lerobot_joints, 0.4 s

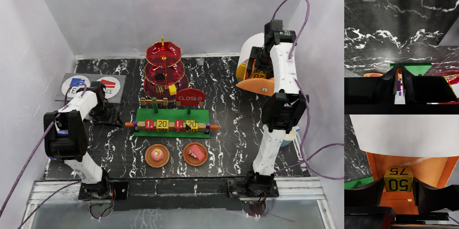R joints -5 120 129 -77 5 11, 437 -361 204, 36 -13 -92, -32 -95 1, 67. L joints 3 97 62 -55 6 -86, 289 265 49, 2 -9 -100, 100 -3 2, 5. Camera -189 3 940, 51 1 -86, -1 -100 -2
{"right_j1.pos": -5.5, "right_j2.pos": 119.8, "right_j3.pos": 128.9, "right_j4.pos": -77.4, "right_j5.pos": 4.9, "right_j6.pos": 11.0, "right_grip.pos": 71, "left_j1.pos": 3.0, "left_j2.pos": 96.7, "left_j3.pos": 62.4, "left_j4.pos": -55.1, "left_j5.pos": 5.7, "left_j6.pos": -85.7, "left_grip.pos": 5}

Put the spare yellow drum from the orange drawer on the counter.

{"right_j1.pos": -5.8, "right_j2.pos": 119.4, "right_j3.pos": 128.6, "right_j4.pos": -77.1, "right_j5.pos": 4.4, "right_j6.pos": 10.4, "right_grip.pos": 40, "left_j1.pos": 3.0, "left_j2.pos": 96.7, "left_j3.pos": 62.4, "left_j4.pos": -55.1, "left_j5.pos": 5.7, "left_j6.pos": -85.8, "left_grip.pos": 4}
